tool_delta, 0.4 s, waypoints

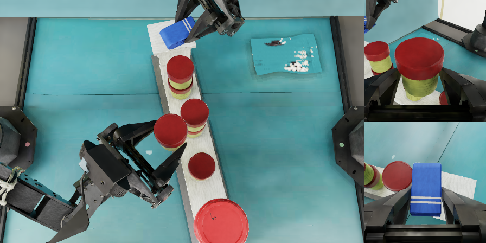R 3 553 360, -61 71 -35, -49 1 87, 39. L -26 543 136, 73 19 66, 67 -1 -74, 52. Camera 797, -1 96 29, 100 1 0

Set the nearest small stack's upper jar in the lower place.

R480544526475500522486 L471518457467499509482
